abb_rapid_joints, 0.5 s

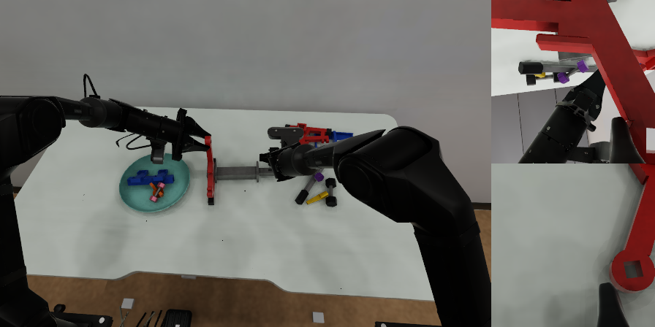R joints 33 137 -80 -85 31 112, 473 -106 53, 66 -16 -74, -9 -99 13, 45. L joints 0 132 -84 -72 60 -41, 447 123 133, 14 -83 -54, 99 8 14, 32. Camera 10 -9 658, 58 3 -82, 6 -100 0
T_ROB_R: MoveAbsJ [32.6,136.9,-79.6,-84.7,30.6,111.5], vmax, fine, tool0;
T_ROB_R: g_MoveTo 44.7;
T_ROB_L: MoveAbsJ [0.3,132.1,-83.7,-72.0,60.2,-41.3], vmax, fine, tool0;
T_ROB_L: g_MoveTo 31.7;

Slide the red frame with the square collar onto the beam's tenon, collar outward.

T_ROB_R: MoveAbsJ [30.6,141.3,-84.6,-85.1,28.9,110.1], vmax, fine, tool0;
T_ROB_R: g_MoveTo 46.2;
T_ROB_L: g_MoveTo 0.0;
